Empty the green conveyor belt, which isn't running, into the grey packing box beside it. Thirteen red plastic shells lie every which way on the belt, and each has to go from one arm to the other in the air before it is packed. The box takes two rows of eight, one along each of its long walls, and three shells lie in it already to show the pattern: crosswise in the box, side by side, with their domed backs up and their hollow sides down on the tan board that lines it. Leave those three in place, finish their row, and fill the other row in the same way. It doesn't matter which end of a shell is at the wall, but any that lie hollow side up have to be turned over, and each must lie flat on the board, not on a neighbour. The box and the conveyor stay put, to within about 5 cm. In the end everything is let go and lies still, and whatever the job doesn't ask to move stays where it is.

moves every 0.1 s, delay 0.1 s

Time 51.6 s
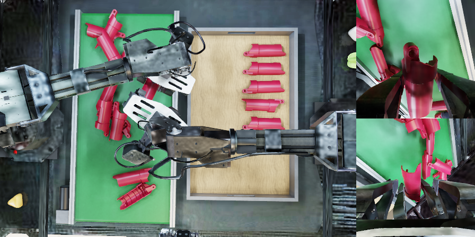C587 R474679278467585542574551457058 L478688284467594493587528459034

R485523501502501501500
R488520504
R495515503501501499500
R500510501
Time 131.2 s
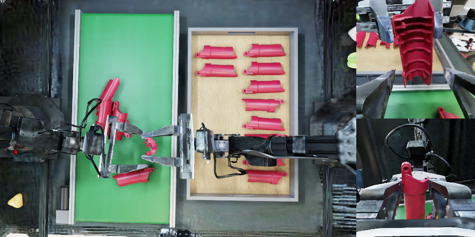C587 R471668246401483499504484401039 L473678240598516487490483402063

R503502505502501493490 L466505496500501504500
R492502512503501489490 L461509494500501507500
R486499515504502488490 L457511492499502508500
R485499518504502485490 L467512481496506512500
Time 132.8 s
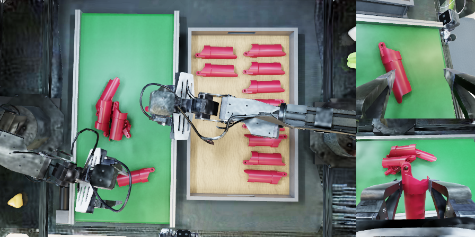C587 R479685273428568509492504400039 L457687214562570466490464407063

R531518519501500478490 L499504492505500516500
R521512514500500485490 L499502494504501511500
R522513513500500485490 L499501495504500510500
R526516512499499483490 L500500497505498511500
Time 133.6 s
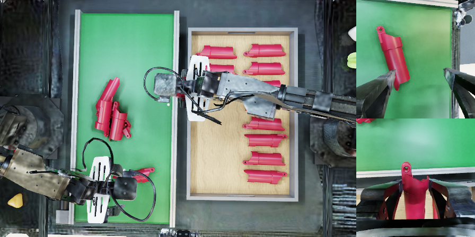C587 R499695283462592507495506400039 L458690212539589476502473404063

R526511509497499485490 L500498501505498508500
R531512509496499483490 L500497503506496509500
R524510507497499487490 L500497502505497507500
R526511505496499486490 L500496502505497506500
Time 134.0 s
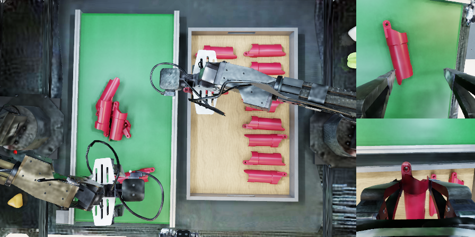C587 R509699286481598503497503400039 L458690213530594483509479403063

R530512505495499484490 L499496503507497508500
R530524504496499485490 L499496504507496508500
R523529502497499489490 L499495504507496507500
R518531499497499492490 L499495503505497505500
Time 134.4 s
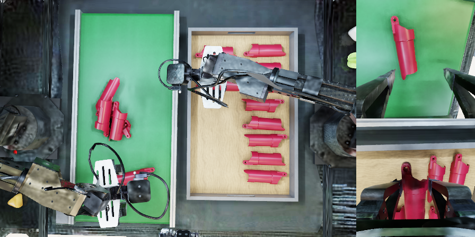C587 R518704288497600499497499400039 L458690214522597491515488402063

R514524498498499494490 L499496501504498503500
R508521498499499496490 L499496502503498503500
R504519496 L500495501503498503500
R503519495 L500495502503498503500
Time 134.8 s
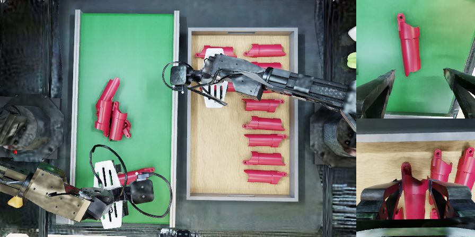C587 R521712288502600497498497400039 L458689215518598496519493402063

R503517495 L500496502503498502500
R503514494 L500496501
R501510495 L500496501502499501500
R498508496500499500490 L499496501502499501500
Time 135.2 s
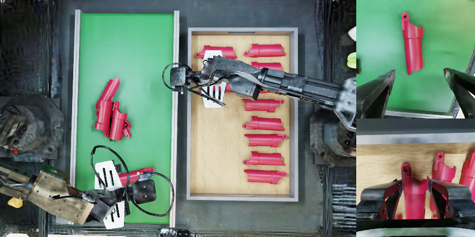C587 R521716288502600497498497400039 L458689216515599499521496402063

R496507497 L499496501503499501500
R494506498 L499495501503499501500
R495505497501499500490 L500496500
R497502497 L500496499
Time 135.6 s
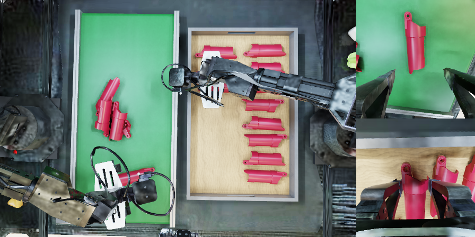C587 R520718288502600497498497400039 L458688217513599502522499403063

R497499497 L500497499
R499499497 L500497499
R499500497 L500497500
R499500496 L500497499
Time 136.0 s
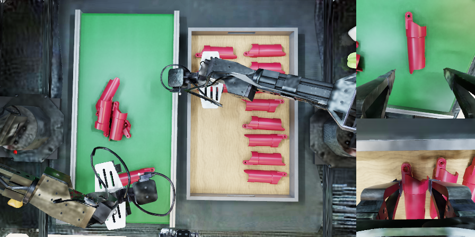C587 R520719288502600497498497400039 L458688217513599503523500403063

R499499497 L499498499
hold
hold
hold
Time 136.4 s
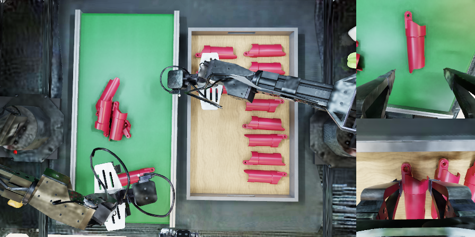C587 R519719287502600498499498400039 L458688216513599503522500403063

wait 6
R500499500500500501514 L511509503499499508500
R500499500499500500507 L522517506498498515500
R500498500500500500505 L529526511497498519500
R500497501 L530531513496498520500
R499497501 L520523509496498514500
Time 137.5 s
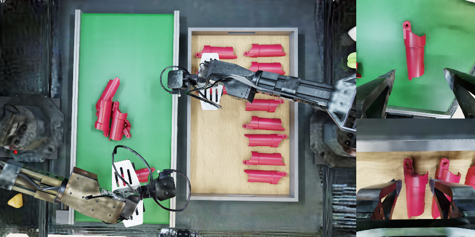C587 R519719287502600497498497400046 L465693217498600501523501403063

R499496501 L512525505496499510500
R497496502 L508531503497500507500
R497494501500500502500 L499534501498500506500
R496493501 L492532500499500505500
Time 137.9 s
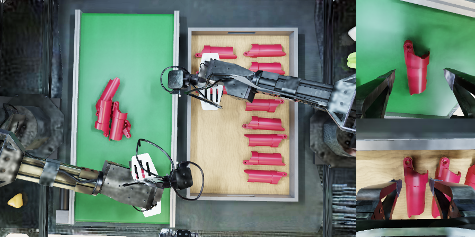C587 R520718287503600497499497400046 L470703219486599497523501403063

R497492502 L489525501500500504500
R497491502 L490520502
R497489502 L496511501500501501500
R497488503501500502500 L501504500499501500500
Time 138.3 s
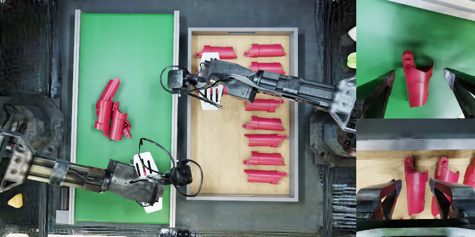C587 R519717287502600497498497400046 L469709219484599497524501403063

R497487502 L500502500
R497487502 L499502500
R497485501 L498502500
R497483502 L498502500
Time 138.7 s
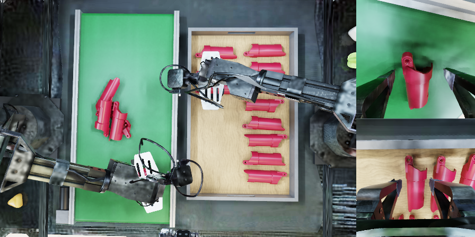C587 R519714287501600497498497400046 L469709219485599497524501403063

R496480502 L499502500
R496478502500501502500 L499502500
R495477502499504502513 L499502501500500500460
R493476501499506503513 L499501501500500500460
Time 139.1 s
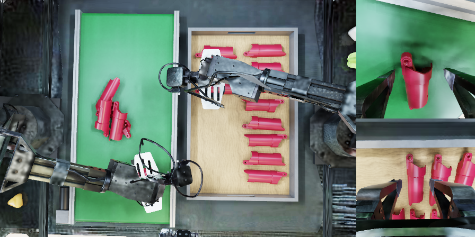C587 R519708287501600497498497400048 L469709218485599496523500403057

R492479501498507502509 L499501501500500500460
R491481500498508502500 L498501501500500501462
R491486501498510502500 L499501501500499500462
R491490500498510502500 L499501501500499500462
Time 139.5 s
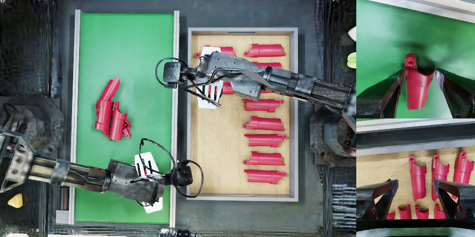C587 R517702286499600495489495401058 L469710218485599496523500403039

R490491500497510502500 L501486500500500499490
R489491500497510502500 L505471500500500498490
R492495501498507501500 L505471499
R492498502498508501500 L509467503499506497490
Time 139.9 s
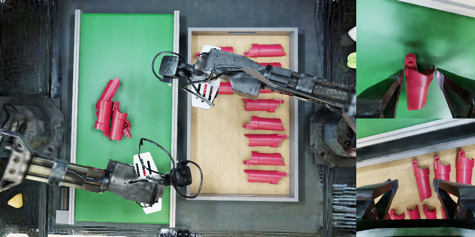C587 R514699284496600493478492403058 L469706218484599497522500403039

R491498502497510501500 L509464508499512498490
R489497501496512501500 L511471512498518499490
R487495500496513502500 L513482515498520500490
R486495501495513502500 L514488516498522500490
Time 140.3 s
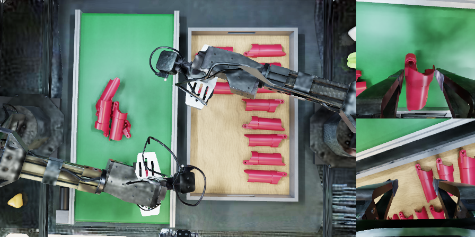C587 R511697283494599490467489406058 L470698221483598498506498400039

R486495501495513502500 L513491517498522500490
R487494501495514501500 L513491516498522501490
R486494501495515501500 L513491516497521501490
R486493501495515501500 L512491516497521501490
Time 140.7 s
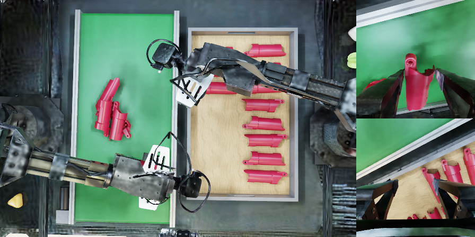C587 R506695281490599486452483414058 L473695226480598500477495403039

R485494501494515501500 L512491517497521501490
R485493500494515501500 L512491517497521502490
R485492501494516501500 L512491517497521502490
R484491500493516501500 L511491518496521502490
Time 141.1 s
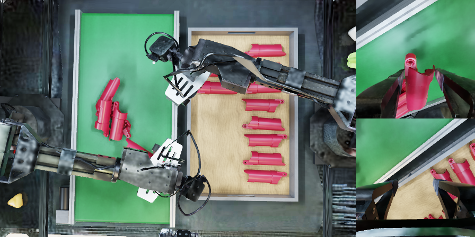C587 R501692279486597482437477426058 L475693232477597501451490413039

R484491500492516501500 L511490517496521501490
R484490500492516501500 L510490517495521502490
R484489501492517501500 L510490517495521502490
R483488500492517501500 L508491517495521503490
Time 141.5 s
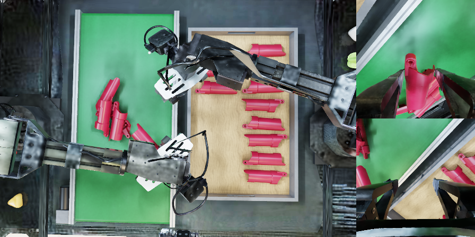C587 R496688277481595477424471442058 L477691238474596503430483431039

R483488499491517501500 L508491517495521503490
R483488497491517500500 L507492517495521503490
R483488497490517499500 L506493518495520504490
R484488494490517499500 L505492518494520504490
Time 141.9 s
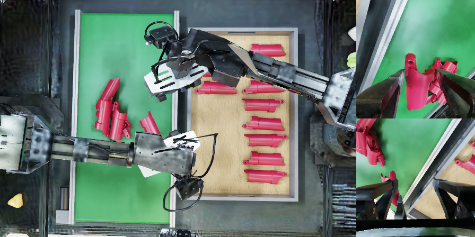C587 R490683274476593471413466464058 L478689244469595504415475454039

R484489492490516500500 L506491518494520504490
R489496489493510500500 L506492513495514502490
R493501487497505500500 L505494508497508501490
R496503486 L504495504498505500490
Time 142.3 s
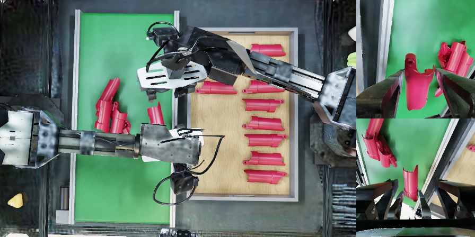C587 R485679271471590467408464483058 L479688250465594505409468475039

R498504487 L503495504498504500490
R499503490499501500500 L503495503499503499490
R500501492 L503496503499503499490
R501500492 L503495503499503499490
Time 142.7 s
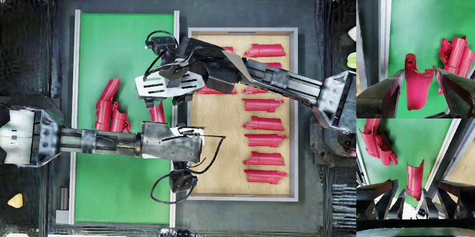C587 R484681267471590467408465484058 L479687251465593505408466480039

R500498491 L503495503498503500490
R500498493 L503495503
R500497495 L503496502
R501497498 L503496501
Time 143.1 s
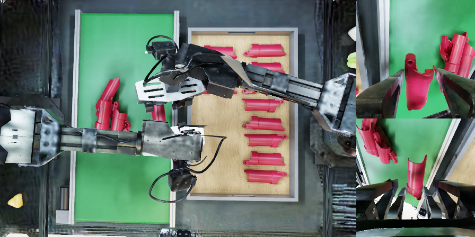C587 R484682264471590466408465485058 L479687252464593505408465483039

R501497500 L503496500
R501497499 L503496500
R500496500 L502497500
R501496500
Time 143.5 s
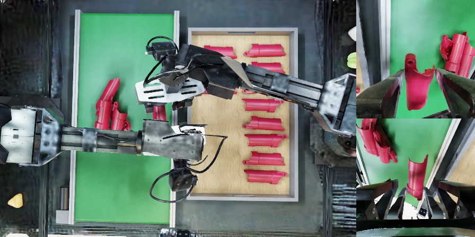C587 R484682264471590466408465485058 L480686252465593505408466483039

R501498500
hold
hold
hold
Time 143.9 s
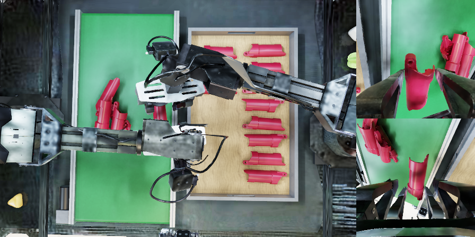C587 R484681264471590466408464485058 L480686252465594504407466483039

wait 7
R498514504498504500500
R495528508497507501500
R495529508497507500500
R494529505498504500500
R493530500
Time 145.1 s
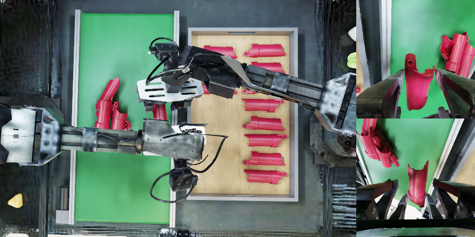C587 R482686265467588466408462491058 L480686252465594504407466483039

R493528500
R495525499
R496513499
R498506498500500499500
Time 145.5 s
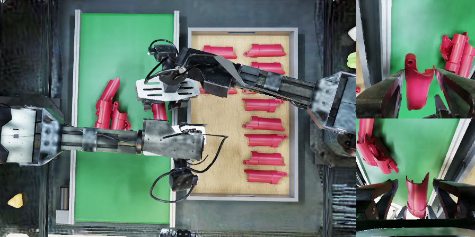C587 R480692266466588466408461493058 L480686252465594504407466483039

R499504498
R499504498
R499504500
R499504500
R499504499
R499504500
R499503498500499500460
R499502500500500500460
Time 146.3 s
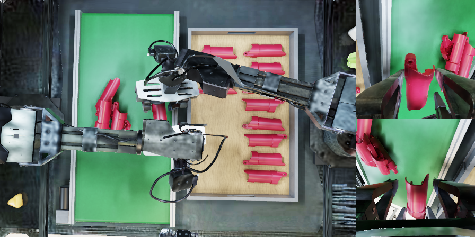C587 R480693265466588466408462493052 L480686252465593504407466483039

R499501500500500500460
R499500500500500500463
R499502501500500500463
R499501501500500500463
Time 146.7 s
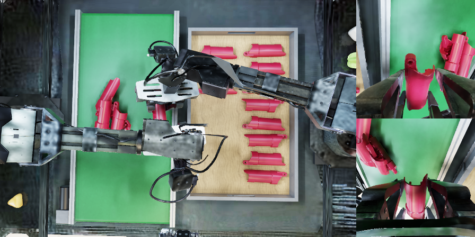C587 R480693265466588466408462492037 L480686252464593504408466483039

L500500500500500499526
L500501500500500500526
R497499505500500501490 L505487493501500499522
R494496510500501503490 L508475486501500500505
R496497508 L507478486
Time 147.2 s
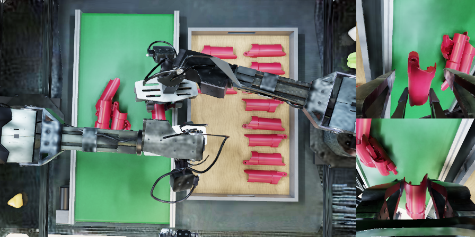C587 R479694265466588466408462493037 L482683251466594505407467483064

R498502511 L501480489503493498500
R499505513 L497481493505486496500
R508505512502499500490 L492486498506481496500
R518503509502497500490 L488488501507480496500
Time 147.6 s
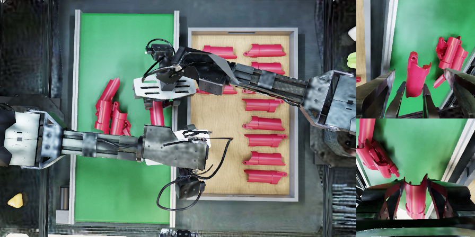C587 R478695267465587466408460493037 L482678249467594505409470471064

R528501506502496499490 L486494502507479496500
R533497505503496500490 L487495503507478496500
R536496503504495500490 L488495502507478495500
R537497502504493500490 L488495502507479495500
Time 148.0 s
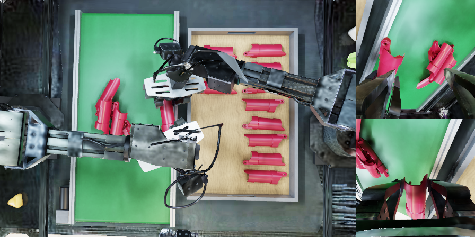C587 R486697268468589467409462487037 L479676249470595506419478446064

R533500499505491499490 L487495503507479495500
R528500496505489499490 L487496502507479495500
R523501496505488499490 L487497502506478495500
R521502497505488499490 L487497501506478495500
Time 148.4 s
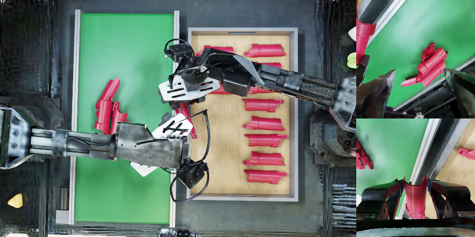C587 R496698268472591468411463474037 L476676249475597507434488425064

R519502497505487498490 L487497501506479495500
R517503496504487497490 L487497502506479495500
R513503497505486498490 L487499501505479495500
R509501498505486499490 L487500502505478495500
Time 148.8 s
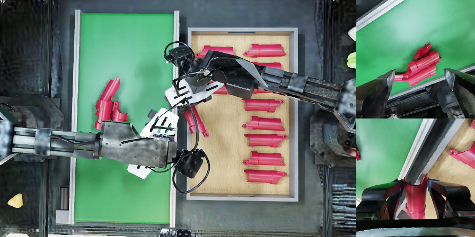C587 R501699268478593469415466459037 L473675249479597507456497410064

R509500499505486498490 L486501502505478495500
R508500499505485498490 L487501503505478495500
R508500499505485498490 L486501501505479495500
R508502500505485498490 L487501502505479495500
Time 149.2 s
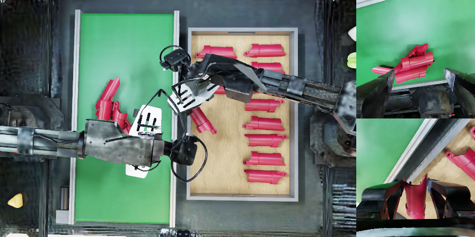C587 R504700268484595472423470443037 L469675250483598508482505402064

R509502500505484497490 L487501502504478494500
R509502501505484497490 L487502502504478495500
R509502501505483497490 L487503502504478495500
R509502501505483497490 L487504502504479495500
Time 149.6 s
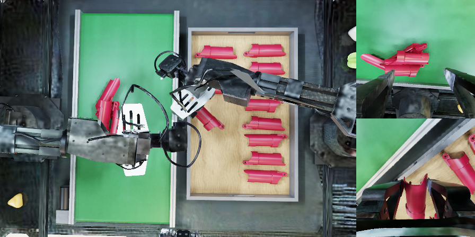C587 R507700268492597475435476428037 L466675250488599509509510401064

R510502502505483496490 L487505502503479495500
R510501502505483496490 L487504502503479495500
R510501503505482496490 L487506502503479495500
R510500504505482496490 L487506502503478495500
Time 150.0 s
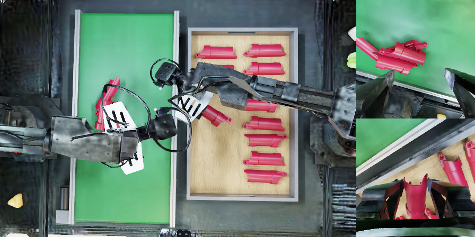C587 R510701270500598480451483415037 L462676251493599510535512407064

R510500504505482495490 L486507502502479496500
R510500503505482495490 L487507502502479495500
R510500504505482494490 L487508502502479495500
R510499505505481494490 L487508502502479496500
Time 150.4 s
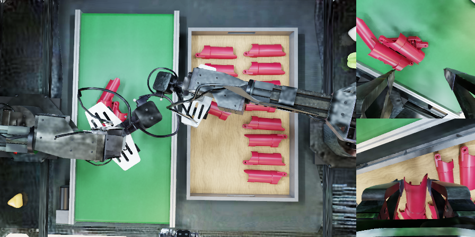C587 R513701272509599487470490405037 L459677252497599510559510420064

R510501505504481494490 L489508502501479496500
R510504505504482493490 L490508502501479496500
R510517504503487494490 L492508502501480495500
R510526502502491494490 L492508503501483496500
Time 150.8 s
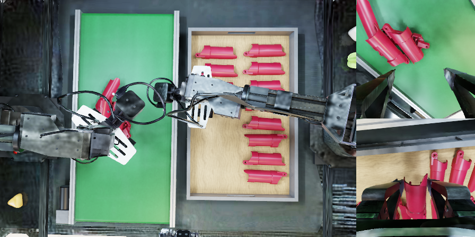C587 R516702274517598495492496400037 L456678253501599510578505438064

R510529501501495495490 L493507503501486498500
R508527500500497496490 L493508502501488499500
R506522499500499497490 L493508502501489499500
R505520499 L494508502501490499500
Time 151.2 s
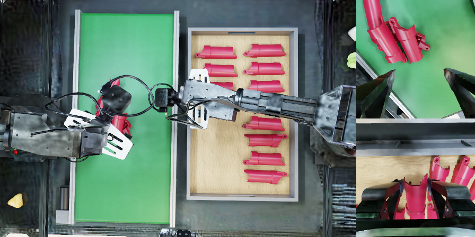C587 R517709275520598497498498400037 L454679254505599511588501452064

R505516499 L495507502501491499500
R505514499 L496507502501493500500
R505513500 L495508502501493500500
R504511499 L494508502501492500500
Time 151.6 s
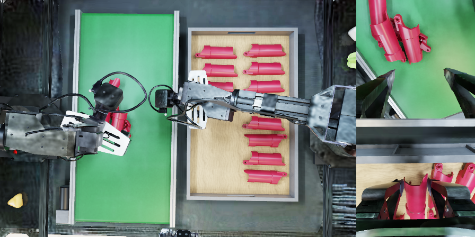C587 R516714275520598497498498400037 L453680254506599511592498461064

R503511499 L494507502500492500500
R503510499 L494507502500493500500
R503507499 L496507502501495501500
R504503499 L497506502501497501500
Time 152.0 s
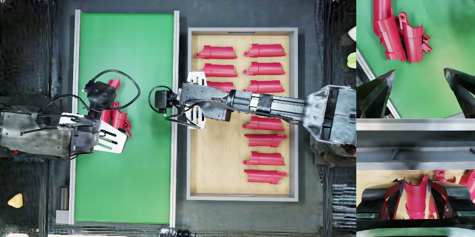C587 R516717275521598497498497400037 L451680255508599511595496468064

R505502500 L497506501
R505502500 L498506502
R504501500 L498506501
R505501500 L498506501
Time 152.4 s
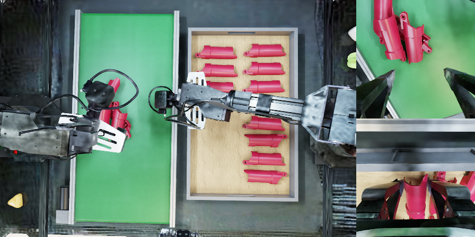C587 R516717275521598497498497400037 L451680255508599511595495470064

R504501500 L499505501
R504501500 L499504500
R503501500 L499502500
hold
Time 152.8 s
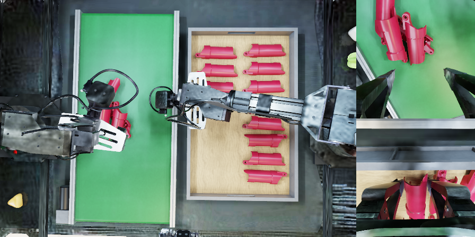C587 R517718274522598497498497400037 L451682255507599512595497470064

hold
hold
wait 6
R500499500500499500514 L503511510502499499485
R500499500500499501507 L506522519504498497485
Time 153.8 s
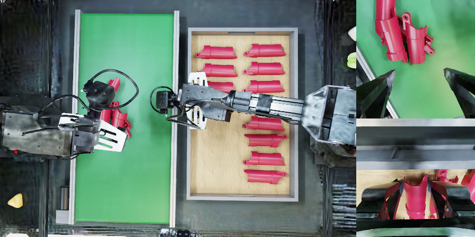C587 R517718274522597497498497400037 L451682255507599512595497470061

R499498501500500501505 L507525524504497496491
R499497501 L507529526504497496500
R499496500 L507533524503498496500
R497495501 L506529519503498497500
